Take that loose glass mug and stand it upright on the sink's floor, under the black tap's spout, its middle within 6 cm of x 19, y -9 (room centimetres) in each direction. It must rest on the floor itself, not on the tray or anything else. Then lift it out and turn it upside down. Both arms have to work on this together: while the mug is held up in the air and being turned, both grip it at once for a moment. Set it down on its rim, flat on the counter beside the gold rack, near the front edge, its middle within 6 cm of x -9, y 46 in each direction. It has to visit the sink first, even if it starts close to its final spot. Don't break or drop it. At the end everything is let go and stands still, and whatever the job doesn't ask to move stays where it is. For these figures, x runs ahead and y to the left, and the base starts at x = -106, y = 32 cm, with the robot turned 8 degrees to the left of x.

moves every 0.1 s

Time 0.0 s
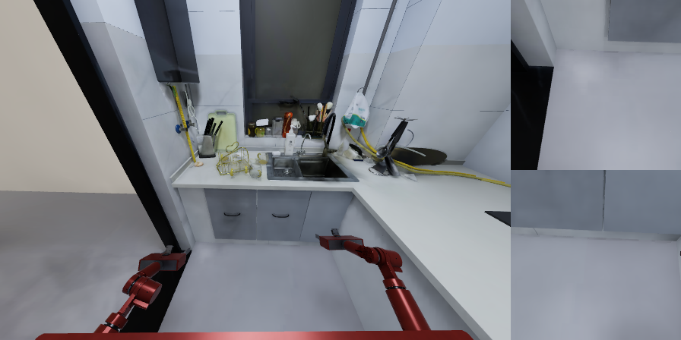C530 R598685377497569573600502503094e605643254 L397696362498566575600502502094e396645237 E500530

R500493500e500493500 L500493500e500493500 B500500499
R497488500e498486500 L502487500e500486500
R497484500e498482500 L502482500e500482500
R498483500e499482500 L502482500e500482500
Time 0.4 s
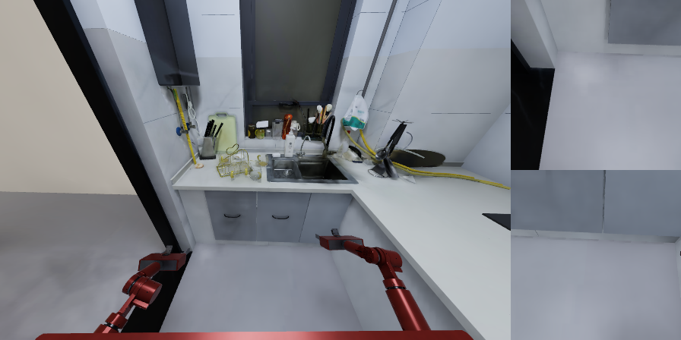C530 R598685377497569573600502503094e605644254 L397696362498566575600502502094e396646237 E500530

R498483500e499482500 L501483500e500482500
R498482500e499482500 L501483500e500482500
R499482500e500482500 L501482500e500482500
R499482500e500482500 L502482500e500482500
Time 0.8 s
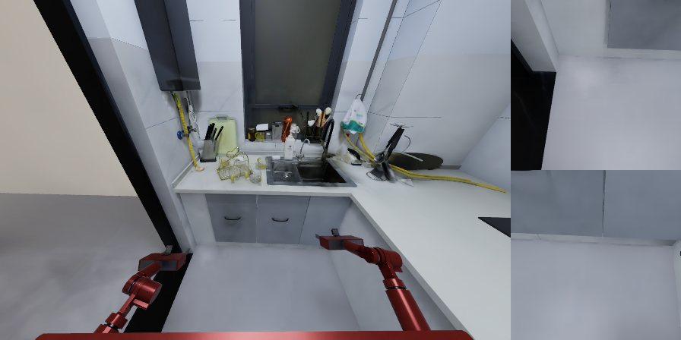C530 R598685377497569573600502502094e605644254 L397696362498566575600502502094e396646237 E500530

R499483499e500483500 L502483500e500483500
R499490499e500490500 L501490500e500490500
R499497500e499496500 L501497500e501496501
Re499499500 Le500499501
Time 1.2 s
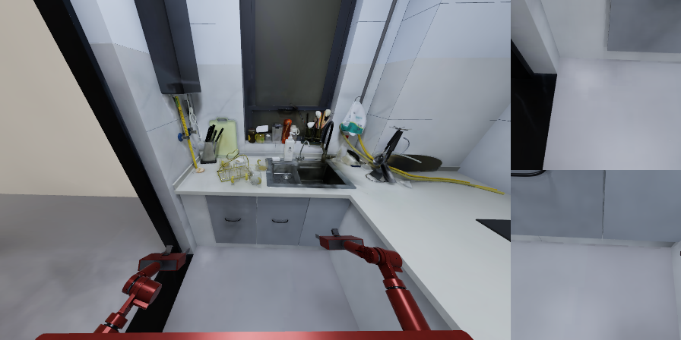C530 R598685377497569573600502502094e604644254 L397696362498566575600502502094e396646237 E500530

Re500499500 Le500499501
Re500499500 Le500499500
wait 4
R492493499500499499500 L508495503499501500500
R485487498 L516491506498502500500
R474479496500497498500 L526485510496504500500
R468473495499496496500 L534481513495505500500
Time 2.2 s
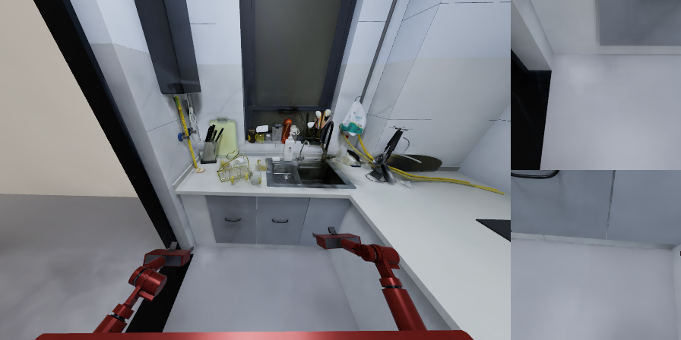C530 R592681376497569572600499505094e602644255 L403694364499570572600503499094e397646241 E500530

R462469495499496496495 L541477515494505500500
R456463495500495496495 L548473517493506500500
R453462494500495495500 L550470519493507500500
R453462493500495495500 L550469519493507500500
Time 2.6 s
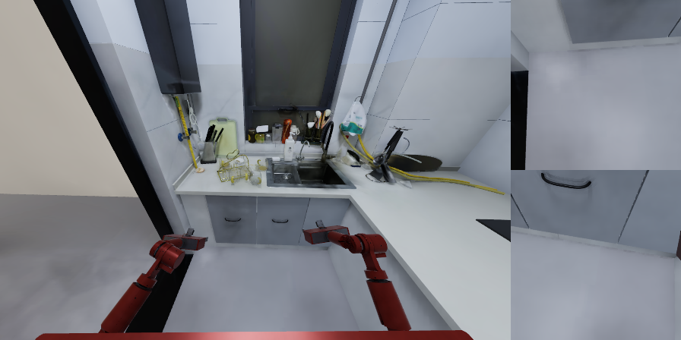C530 R572664373497570571599492512090e590642261 L425681372506577563599502488094e405642261 E500530

R455462494499495496500 L545465517493507500500
R454461494499495496500 L543459517492508500500e508474555
R453461494500495495494 L536452515494508501500e502471552
R453461494500495495494 L529447514497507501500
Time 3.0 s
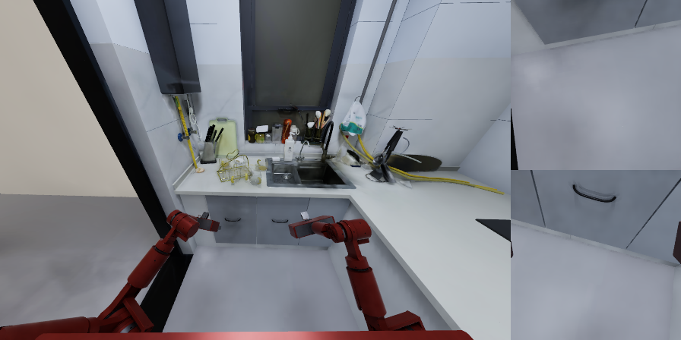C530 R552649370497571570597485520085e578637270 L442664379513583554597500477094e410632282 E500530

R453461494500494496500e478479530 L520444511499506500500
R455462494500495496500e483477532 L513442508499506500500
R460465495500495495500 L506439506499506500500e491465538
R464469496500496496500 L503439504499506500500e486462537
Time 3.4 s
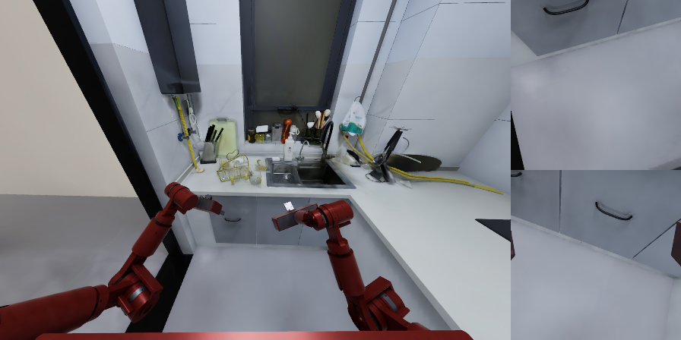C530 R534633367496572570594480527084e569628282 L447640381518585550595499468094e412619297 E500530

R473477496500497497495 L498447504500505501500
R479482497500497498495e499482521 L499453504500505501500
R490490499e510488520 L500465502500504500500
R498497501 L501474501
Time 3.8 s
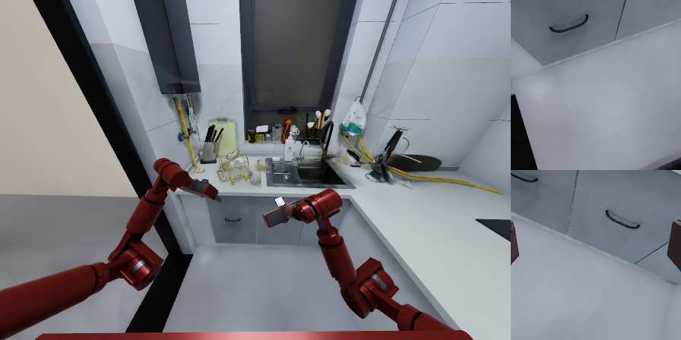C530 R525627366494572570593478530080e566622288 L447622383520584550593500463094e410608306 E500530

R500500500 L501487501e492487508
L500497500e491493504
hold
hold
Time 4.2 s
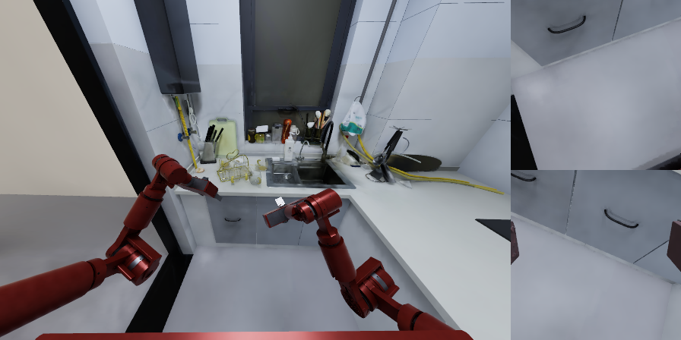C530 R526627366495572570593478530080e566622289 L448620383521584549592500462094e408605308 E500530

hold
B505499501
B510499502
B514498503
B518498503
B519497503
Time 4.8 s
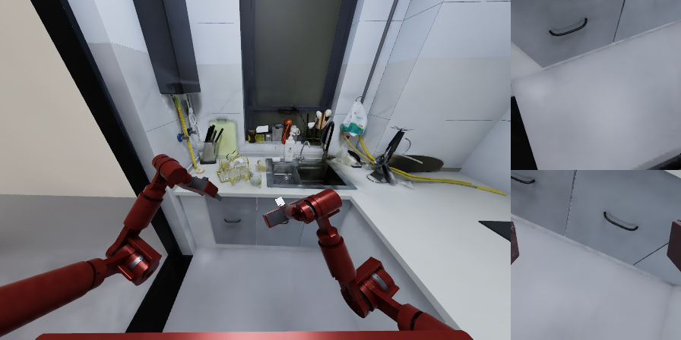C530 R526627366495572570593478530080e566622288 L448620383521584549592500462094e408605308 E500530

B519497504
B519497504
B519497504
B519497504
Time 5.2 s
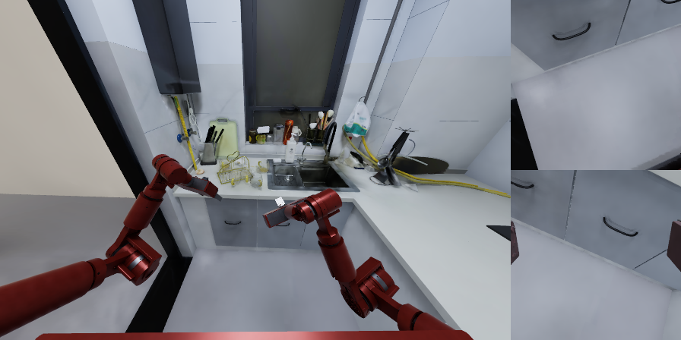C530 R526627366495572570593478530080e566622288 L448620383521584549592500462094e408605307 E500530

B519497504
B518497504
B518497504
B518497504
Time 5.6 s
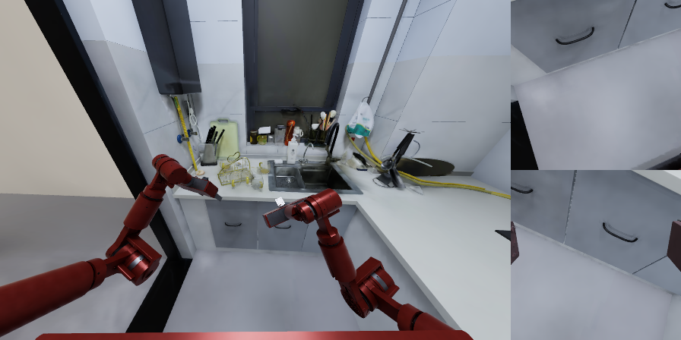C530 R526627366495572570593478530080e566622288 L448620383521584549592500462094e408605308 E500530

B519497504
B519497504
B519497504
B519497504
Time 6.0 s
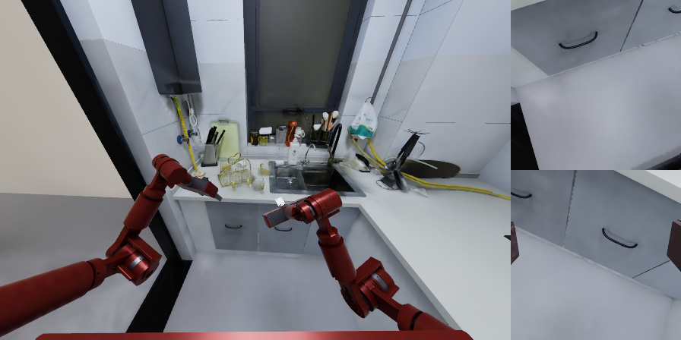C530 R526627366495572570593478530080e566622288 L448620383521584549592500462094e408605308 E500530

B519498503
B518498504
B518498504
B518497504
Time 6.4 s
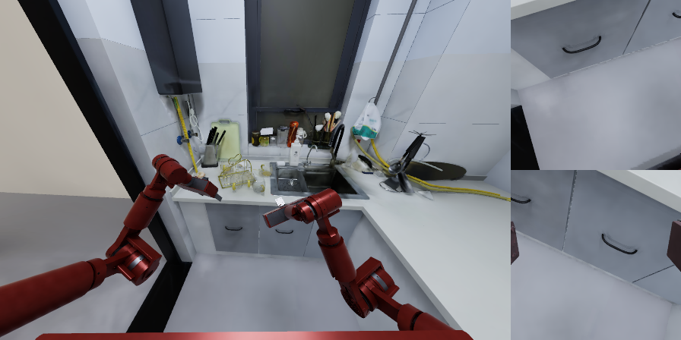C530 R526627366495572570593478530079e566622288 L448620383521584549592500462094e408605308 E500530

B519497504
B519497504
B519497504
B519497504
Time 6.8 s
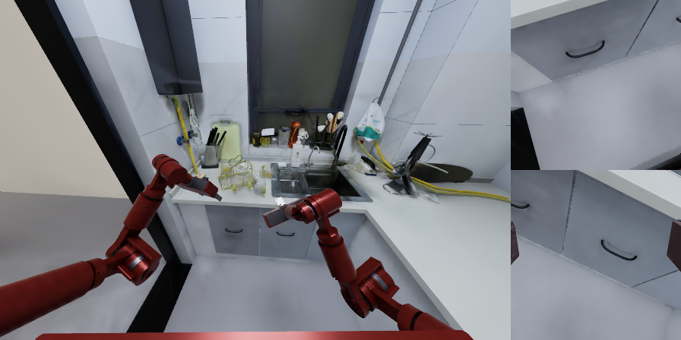C530 R526627366495572570593478530079e566622288 L448620383521584549592500462094e408605308 E500530

B519497504
B519497504
B519497504
B519497504
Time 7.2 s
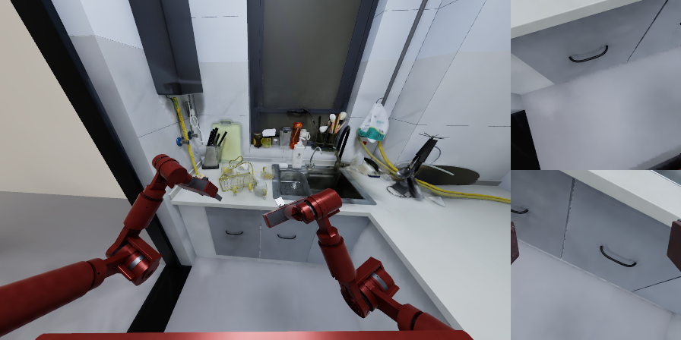C530 R526627366495572570593478530079e566622288 L448620383521584549592500462094e408605308 E500530

B518497504
B518497503
B518497504
B519497504
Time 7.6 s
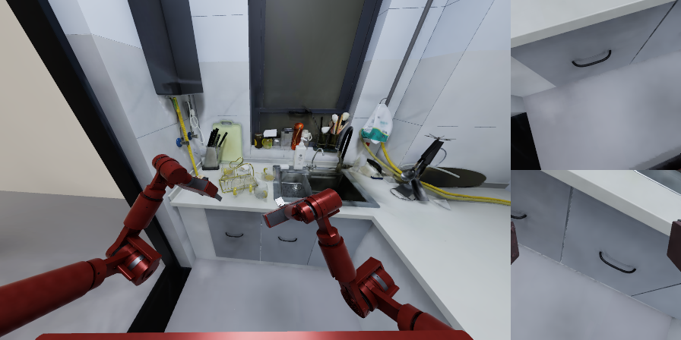C530 R526627366495572570593478530079e566622288 L448620383521584549592500462094e408605308 E500530

B519497504
B519497504
B519497504
B518497504
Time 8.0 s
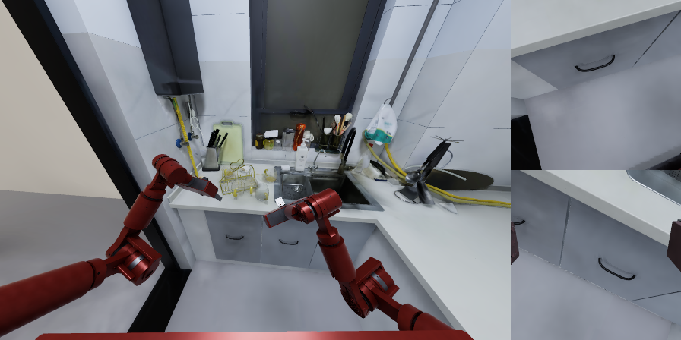C530 R526627366495572570593478530079e566622288 L448620383521584549592500462094e408605307 E500530

B518497504
B518497504
B519497504
B519497504
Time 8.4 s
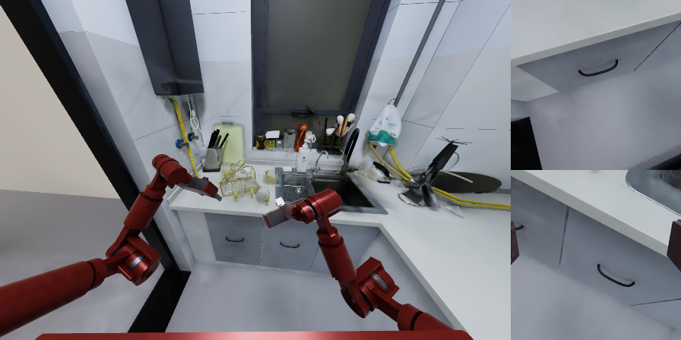C530 R526627366495572570593478530079e566622288 L448620383521584549592500462094e408605308 E500530

B519497504
B519497504
B519497504
B519497504
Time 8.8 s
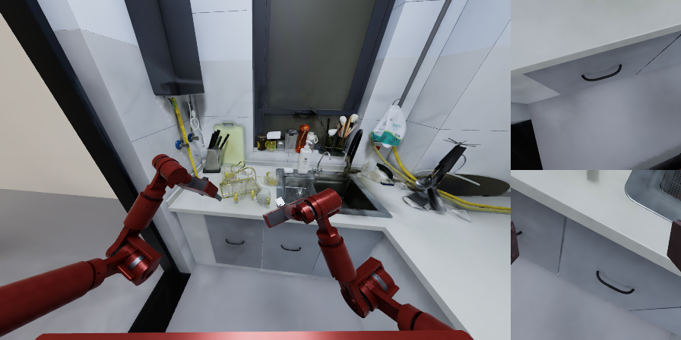C530 R526627366495572570593478530079e566622288 L448620383521584549592500462094e408605307 E500530

B518497504
B518497504
B518497504
B518497504
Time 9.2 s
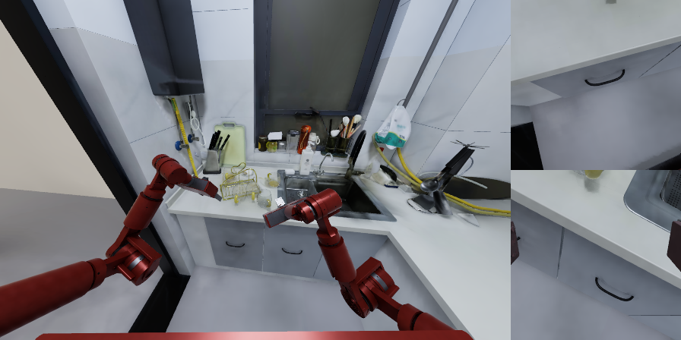C530 R526627366495572570593478530079e566622288 L448620383521584549592500462094e408605308 E500530

B519497504
B519497504
B519498503
B519498503
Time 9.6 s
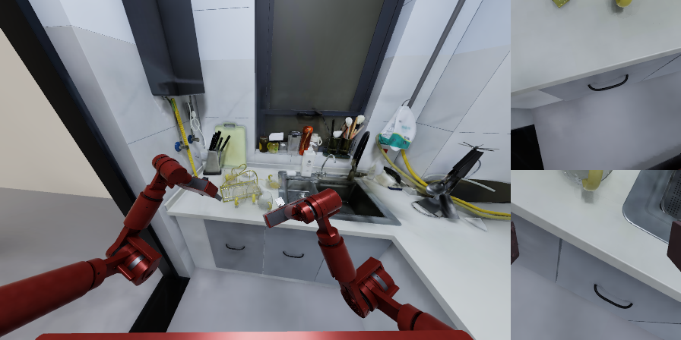C530 R526627366495572570593478530079e566622288 L448620383521584549592500462094e408605307 E500530

B519497504
B519497504
B518497504
B518497504
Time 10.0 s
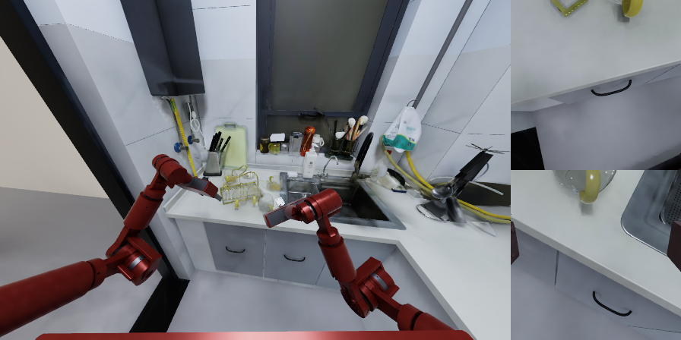C530 R526627366495572570593478530079e566622288 L448620383521584549592500462094e408605308 E500530

B518497504
B519497504
B519497504
B519497504
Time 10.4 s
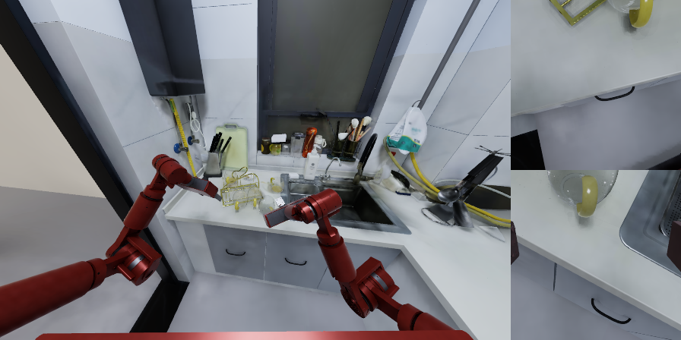C530 R526627366495572570593478530079e566622288 L448620383521584549592500462094e408605307 E500530

B519497504
B518497504
B518497504
B518497504
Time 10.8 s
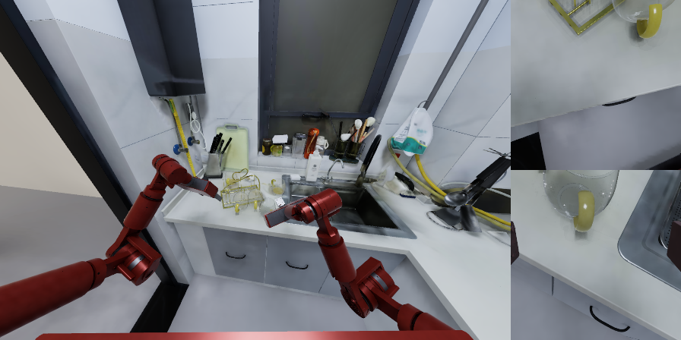C530 R526627366495572570593478530079e566622288 L448620383521584549592500462094e408605308 E500530

B519497504
B519497504
B519497504
B519497504
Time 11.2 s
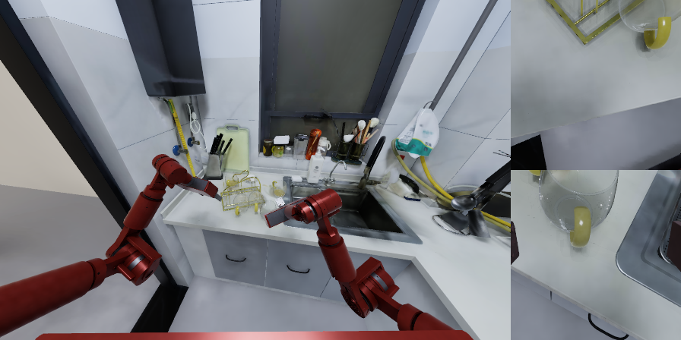C530 R526627366495572570593478530079e566622288 L448620383521584549592500462094e408605308 E500530

B519498504
B518498504
B518498504
B518498504
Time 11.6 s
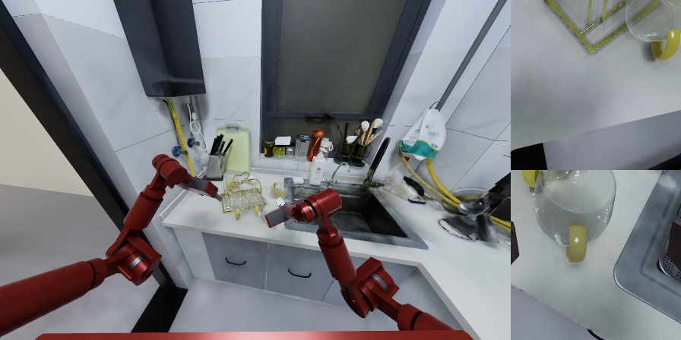C530 R526627366495572570593478530079e566622288 L448620383521584549592500462094e408605308 E500530

B519498504
B519498504
B519498504
B519498504
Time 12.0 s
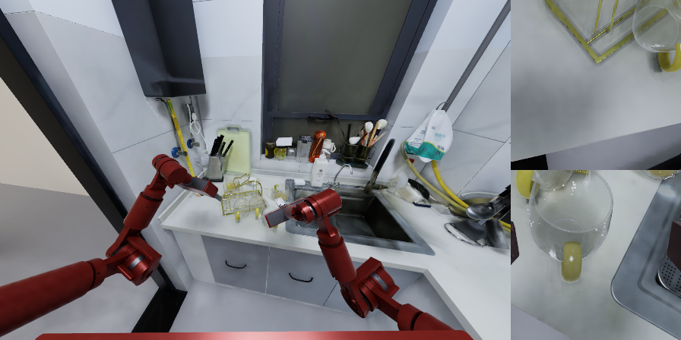C530 R526627366495572570593478530079e566622288 L448620383521584549592500462094e408605308 E500530

B519498503
B519498503
B519498504
B519499504
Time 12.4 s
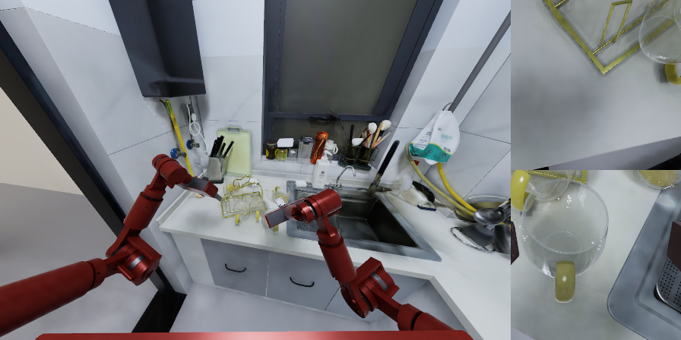C530 R526627366495572570593478530079e566622288 L448620383521584549592500462094e408605308 E500530

B519499504
B519499504
B518499504
B514499503
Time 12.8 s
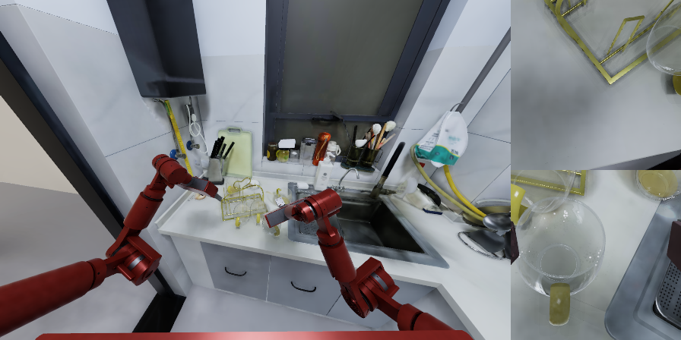C530 R526627366495572570593478530079e566622288 L448620383521584549592500462094e408605307 E500530

B509499502
hold
hold
hold
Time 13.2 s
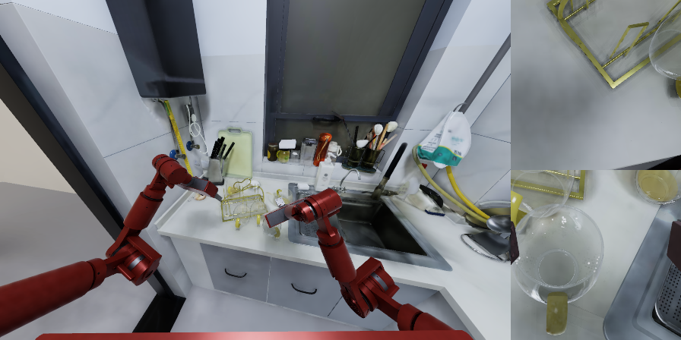C530 R526627366495572570593478530079e567622288 L448620383521584549592500462094e408605308 E500530

hold
R502508504500500500485
R504516507500500500485
R506523510500499500472
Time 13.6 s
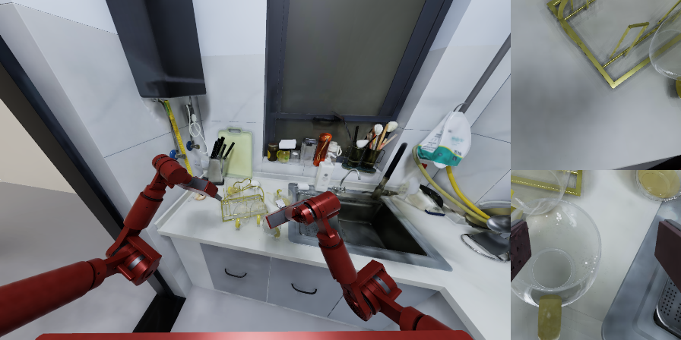C530 R527632368495572569593478530059e569624287 L448620383521584549592500462094e408605308 E500530

R506528511500499500476e524509500
R506528511500499500483e524507502
R505525511500499500490
R504522509500500500495
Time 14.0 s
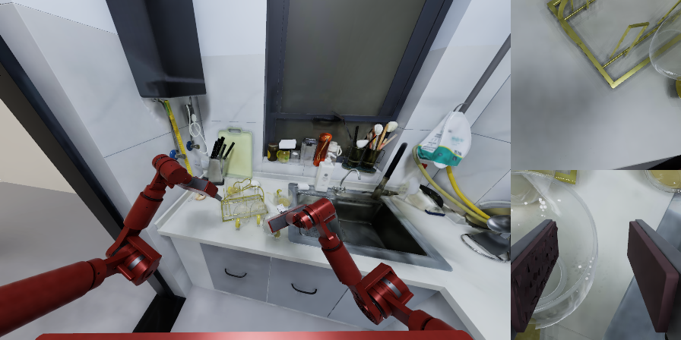C530 R529643373494572570592478531036e576628287 L448620383521584549592500462094e408605308 E500530

R502519508
R501510505500500500465
R501502501500500500465e504498503
R500500500500500500481e504498504
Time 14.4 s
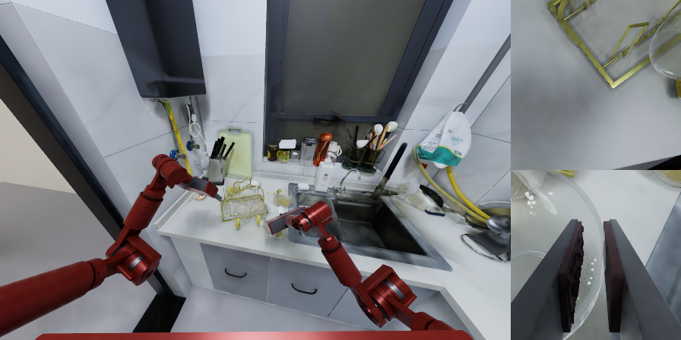C530 R529647375494571570592478531010e578629286 L448620383521584549592500462094e408605308 E500530

R500500500500500500491
R500499500500500500490
R500499500500500500490
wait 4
R502491499
R504482497
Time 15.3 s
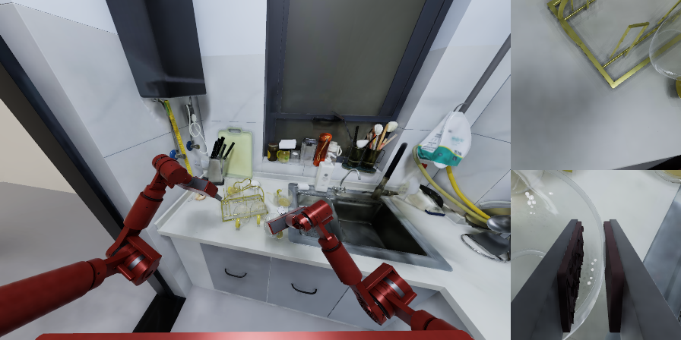C530 R530646374494573569592477532010e579628287 L448620383521584549592500462094e408605308 E500530

R514475497500501500490
R524469499
R542478503500504500490
R556489506500507500490
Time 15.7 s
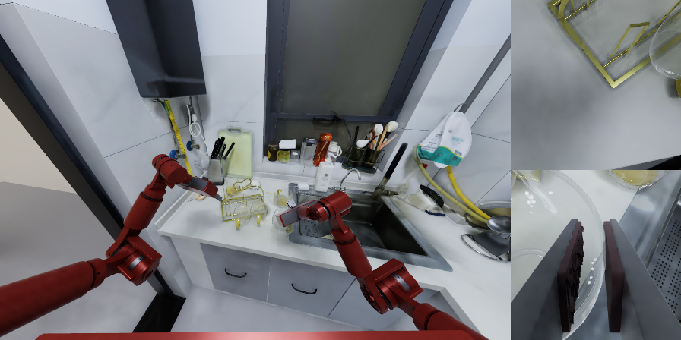C530 R543636374497573569593477528010e584626291 L448620383521584549592500462094e408605308 E500530

R563494507500508500490
R563495507500507500490
R563495507500507500490
R564495507500508500490
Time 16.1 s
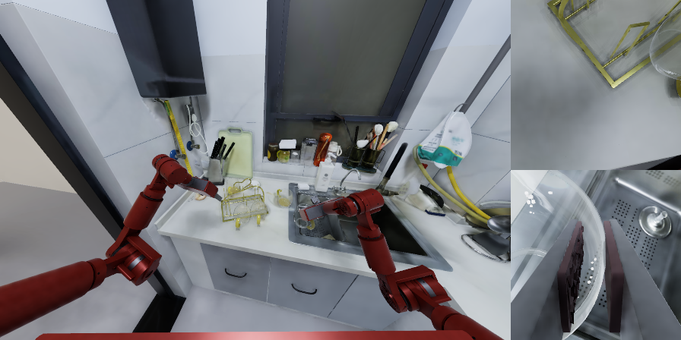C530 R570634377505573568596477518010e598627290 L448620383521584549592500462094e408605308 E500530

R563497507500507500491
R563498507501507500491
R564499508501508500491
R563500507500508500491
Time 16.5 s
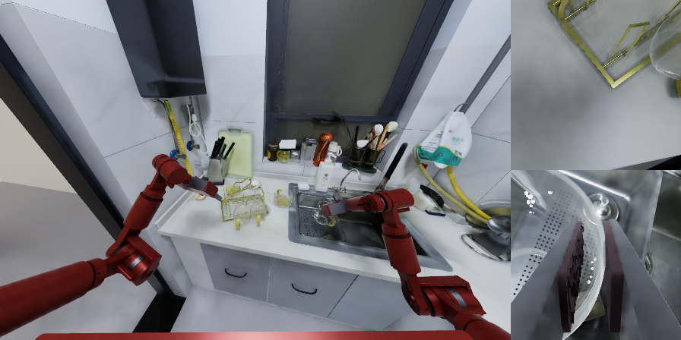C530 R597634380512573568597477507010e611626288 L448620383521584549592500462094e408605308 E500530

R563501507500509500491
R563502508500509500491
R563503508500509500491
R563504507500509500491
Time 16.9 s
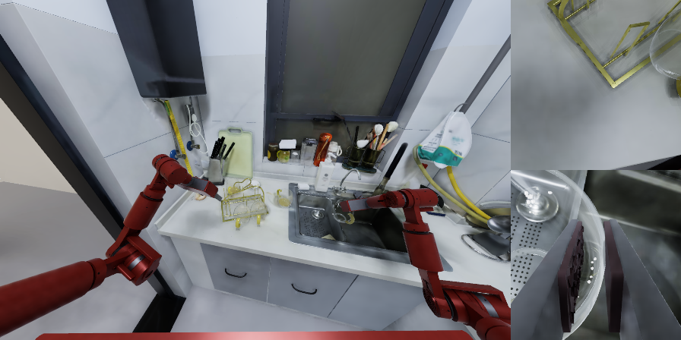C530 R624635383521573565597477495010e622624286 L447620383521584549592500462094e408605308 E500530

R563504507500509500491
R563504508500509500491
R563506508501509500491
R560510507500509500491
